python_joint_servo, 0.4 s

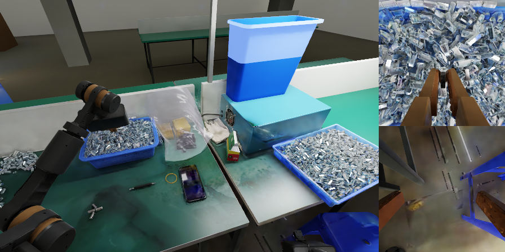R joints 117 -89 74 77 -9 -51 -158, 512 -420 -257, 52 -1 -85, -2 -100 0, 72. L joints -163 -105 114 -70 12 97 -39, 800 297 149, 51 13 -85, 25 -97 0, 8. Base. Camera 224 -1 590, 80 -1 -60, -3 -100 -2
right.servo_j([2.047, -1.561, 1.294, 1.348, -0.163, -0.898, -2.766])
right.gripper.move(0.072)
left.servo_j([-2.848, -1.828, 1.983, -1.218, 0.204, 1.690, -0.680])
left.gripper.move(0.008)
base.move(0.000, 0.000, 0.000)

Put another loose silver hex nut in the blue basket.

left.servo_j([-2.830, -1.826, 1.985, -1.213, 0.210, 1.669, -0.685])
left.gripper.move(0.023)
